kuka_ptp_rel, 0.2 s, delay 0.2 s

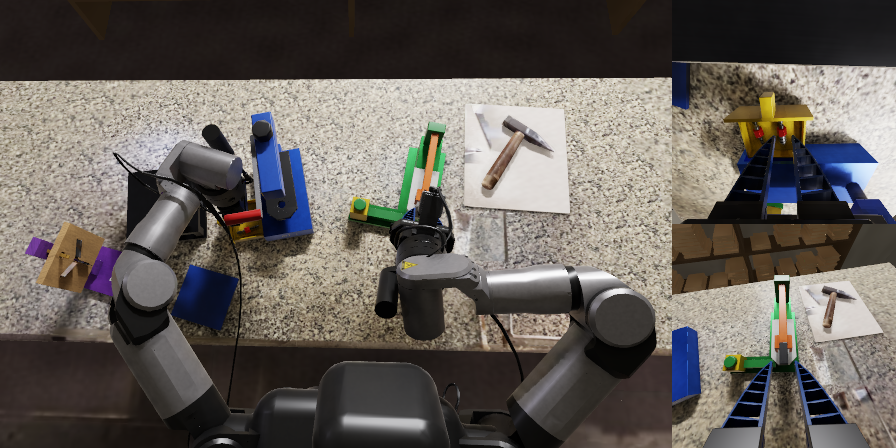R joints -111 -65 78 -132 -66 92 16, 433 -136 183, 71 -13 -69, -19 -98 -1, 32. L joints 74 160 71 -61 123 75 -28, 484 281 49, 0 -1 -100, 98 19 0, 24. Camera 147 1 1083, 28 5 -96, 2 -100 -4

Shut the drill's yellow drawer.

R: GRIP(32.3)
L: PTP_REL {A1 -0.63, A2 -0.34, A3 0.07, A4 -0.08, A5 0.07, A6 0.64, A7 -0.01}
L: GRIP(23.8)
